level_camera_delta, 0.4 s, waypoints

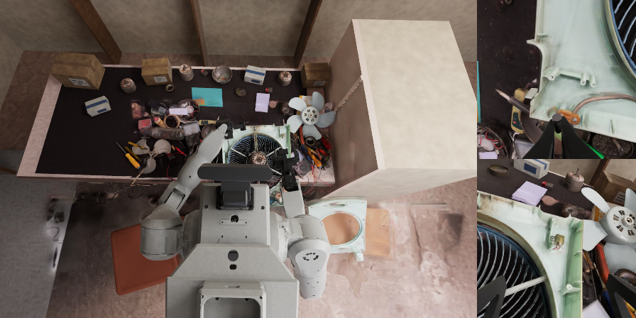R 250 1168 444, 0 35 94, 96 -28 10, 89. L -57 1172 555, 0 94 34, 18 34 -92, 6. Camera 1304, 1 95 32, 100 -1 0

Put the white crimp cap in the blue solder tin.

R501498501500500500499 L426516420504500506494
